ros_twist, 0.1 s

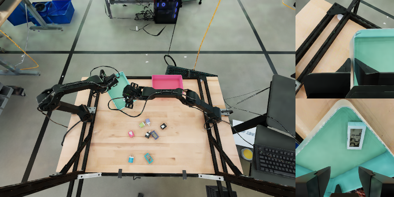R 151 168 102, 35 61 -71, -94 22 -27, 44. L 204 334 118, 46 25 -85, 53 -85 4, 3. Camera -251 6 929, 42 1 -91, 1 -100 -1

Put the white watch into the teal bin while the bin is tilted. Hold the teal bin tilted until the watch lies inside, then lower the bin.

right_twist: {linear: {x: -0.019, y: -0.016, z: 0.051}, angular: {x: 0.00, y: 0.00, z: 0.00}}
right_gripper: {position: 0.045}
left_twist: {linear: {x: 0.000, y: 0.000, z: 0.000}, angular: {x: 0.00, y: 0.00, z: 0.00}}
left_gripper: {position: 0.000}
